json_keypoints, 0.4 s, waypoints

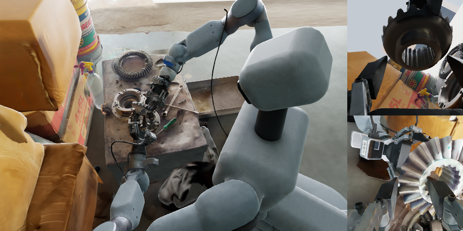R 467 -84 228, 3 91 -42, 100 0 6, 37. L 495 -48 214, 47 -83 30, -26 -45 -85, 76. Camera 61 430 1016, 29 -54 -79, -88 -48 0
{"right": {"points": [463.2, -192.7, 278.3, 438.5, -83.6, 226.3, 495.4, -83.9, 230.0]}, "left": {"points": [438.3, 51.2, 178.5, 482.4, -70.2, 173.3, 507.4, -26.6, 255.1]}}

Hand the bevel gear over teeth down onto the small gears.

{"right": {"points": [463.3, -192.7, 278.3, 456.9, -83.7, 227.5, 476.9, -83.7, 228.8]}, "left": {"points": [438.7, 42.9, 182.1, 487.1, -69.7, 194.1, 502.0, -44.5, 241.4]}}
